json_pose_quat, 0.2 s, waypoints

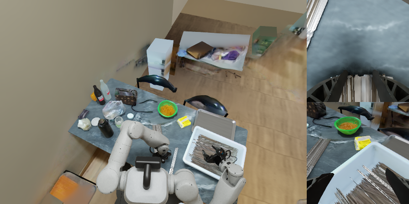R 255 -403 275, 75 32 -58, 37 -93 -3, 82. L 219 -90 19, -21 -2 -98, -14 99 1, 41. Camera -113 -37 1370, 56 3 -83, 5 -100 0
{"right": {"position": [0.255, -0.403, 0.275], "rotation": [0.098, -0.875, -0.163, -0.446], "gripper": 0.082}, "left": {"position": [0.219, -0.090, 0.019], "rotation": [0.104, 0.073, -0.992, 0.003], "gripper": 0.041}}

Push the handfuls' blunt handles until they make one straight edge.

{"left": {"position": [0.212, -0.092, 0.037], "rotation": [0.104, 0.073, -0.992, 0.004], "gripper": 0.042}}
